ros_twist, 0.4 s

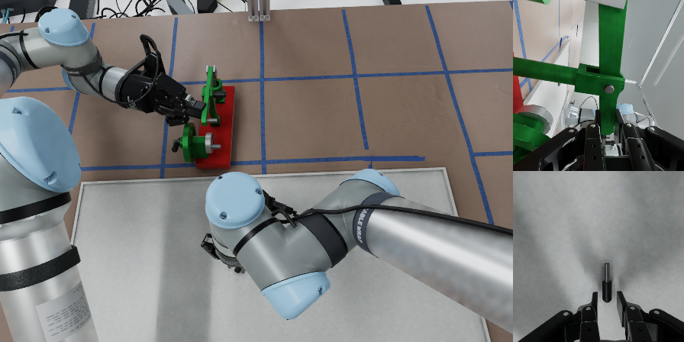R 307 56 39, -10 6 -99, -39 -92 -2, 26. L 601 125 155, -38 -92 7, 20 -1 98, 20. Camera 176 -4 792, 41 2 -91, -2 -100 -4

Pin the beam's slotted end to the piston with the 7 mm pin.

right_twist: {linear: {x: -0.001, y: 0.002, z: -0.010}, angular: {x: 0.00, y: 0.00, z: 0.00}}
right_gripper: {position: 0.026}
left_twist: {linear: {x: 0.000, y: 0.000, z: 0.000}, angular: {x: 0.00, y: 0.00, z: 0.00}}
left_gripper: {position: 0.000}
